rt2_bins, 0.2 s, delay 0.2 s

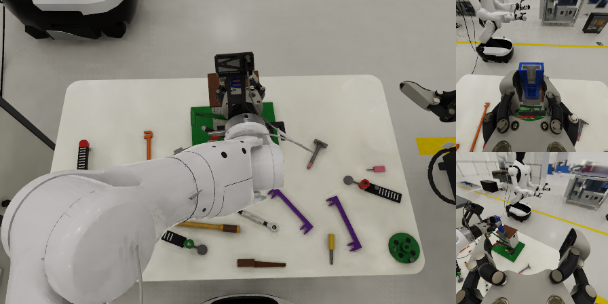R 493 -276 482, 87 49 -3, 49 -87 0, 126. L 618 7 307, 98 2 -21, 2 -100 1, 38. Camera 186 53 897, 39 -2 -92, -6 -100 0

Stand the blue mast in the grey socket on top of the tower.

0 128 128 128 128 128 128 0 127 128 125 128 131 128 255
